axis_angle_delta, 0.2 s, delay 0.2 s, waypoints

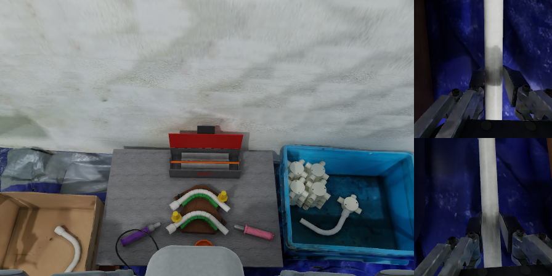R 137 -179 77, 5 42 -91, 100 -2 4, 22. L 147 146 70, 9 -29 -95, -99 3 -10, 22. Camera -16 -6 1555, 49 -2 -87, 0 -100 2

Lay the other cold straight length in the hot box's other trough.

right position: 2.0 0.0 11.0; rotation: 0.23 -0.61 0.76 6.3; gripper: 0.0
left position: 0.0 0.0 1.5; rotation: -0.67 -0.56 -0.48 0.4; gripper: 0.0
